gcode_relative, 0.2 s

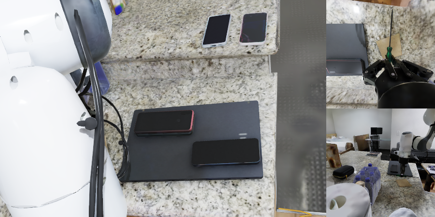R 503 243 71, 2 -1 -100, 8 100 0, 18. Camera -144 -184 789, 69 21 -69, 6 -97 -24

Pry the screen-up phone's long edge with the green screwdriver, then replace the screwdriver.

G91 G1 X17.5 Y-50.7 Z7.3 A-0.4 B-2.6 C0.0 S0.0
